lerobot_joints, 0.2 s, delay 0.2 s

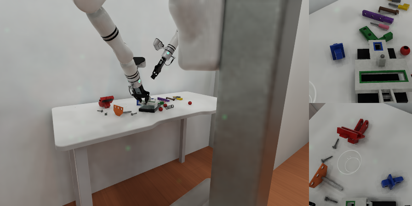R joints 57 80 -134 -77 92 50 5, 405 -33 189, 17 52 -84, 63 -71 -31, 22. L joints -16 -75 -22 -101 6 10 129, 274 128 81, 42 -55 -73, -80 -60 -1, 26. Camera -428 576 273, 78 -58 -24, -60 -80 0
{"right_j1.pos": 57.4, "right_j2.pos": 79.7, "right_j3.pos": -134.5, "right_j4.pos": -77.5, "right_j5.pos": 92.0, "right_j6.pos": 49.9, "right_j7.pos": 5.0, "right_grip.pos": 36, "left_j1.pos": -15.9, "left_j2.pos": -74.5, "left_j3.pos": -22.0, "left_j4.pos": -101.0, "left_j5.pos": 6.0, "left_j6.pos": 9.9, "left_j7.pos": 129.1, "left_grip.pos": 41}

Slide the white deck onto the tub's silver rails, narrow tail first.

{"right_j1.pos": 57.4, "right_j2.pos": 79.7, "right_j3.pos": -134.5, "right_j4.pos": -77.5, "right_j5.pos": 92.0, "right_j6.pos": 49.9, "right_j7.pos": 5.0, "right_grip.pos": 37, "left_j1.pos": -14.9, "left_j2.pos": -79.1, "left_j3.pos": -22.3, "left_j4.pos": -93.7, "left_j5.pos": 7.8, "left_j6.pos": 6.0, "left_j7.pos": 129.5, "left_grip.pos": 21}
